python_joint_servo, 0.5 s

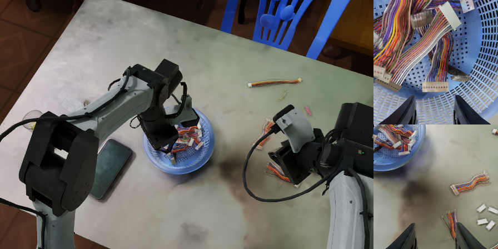R joints -18 69 59 -61 -30 -53, 262 -229 187, 43 38 -82, 65 -76 -2, 36. L joints -27 120 90 -65 12 32, 318 29 53, -17 -15 -97, -83 -51 22, 34. Camera 0 -42 872, 42 2 -91, 4 -100 0
right.servo_j([-0.320, 1.200, 1.028, -1.066, -0.519, -0.928])
right.gripper.move(0.036)
left.servo_j([-0.467, 2.091, 1.570, -1.131, 0.213, 0.557])
left.gripper.move(0.034)

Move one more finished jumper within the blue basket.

left.servo_j([-0.463, 2.109, 1.545, -1.105, 0.234, 0.563])
left.gripper.move(0.035)
